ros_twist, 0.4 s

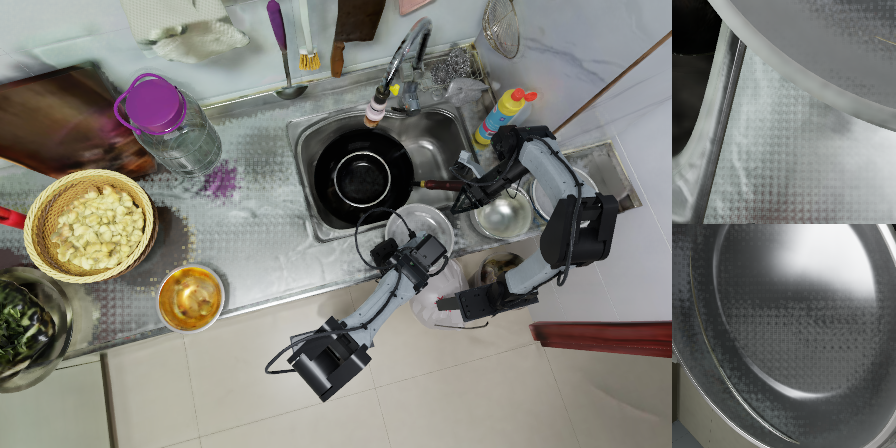R 241 -166 133, -23 67 -71, 19 -69 -70, 46. L 188 53 89, 48 10 -87, -82 -31 -49, 16. Camera 56 207 1085, 23 -6 -97, -25 -97 0

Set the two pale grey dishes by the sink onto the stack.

right_twist: {linear: {x: 0.072, y: -0.036, z: -0.042}, angular: {x: -0.02, y: -0.02, z: 0.52}}
right_gripper: {position: 0.046}
left_twist: {linear: {x: 0.077, y: 0.120, z: 0.003}, angular: {x: -0.19, y: 0.27, z: 0.68}}
left_gripper: {position: 0.015}
